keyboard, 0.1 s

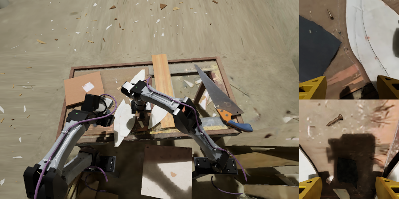R -57 883 418, 1 100 3, 100 -1 7, 54. L -239 812 355, 16 90 41, 92 1 -38, 51. Camera 922, -1 87 49, 100 1 0

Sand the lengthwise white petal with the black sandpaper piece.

R> x1 L> r1 w1 x1
